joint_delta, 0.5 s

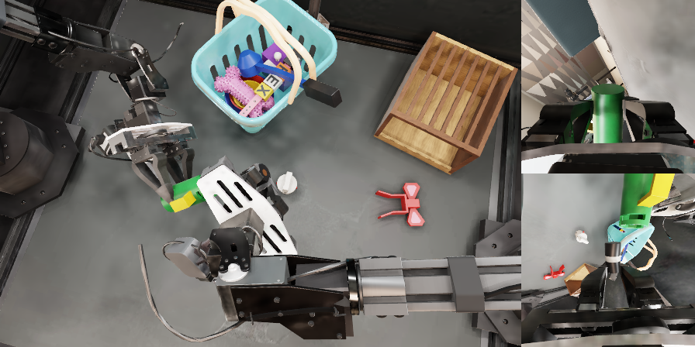R joints 15 26 -14 -45 87 -27, 31 12 186, 70 9 -71, 45 72 53, 28. L joints 36 7 48 -78 76 -91, -13 129 137, -80 -54 -28, 51 -35 -78, 38. Camera -115 -29 700, 28 8 -96, 24 -97 -1

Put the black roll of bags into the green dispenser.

R532566403422548544472 L500500500500500500462
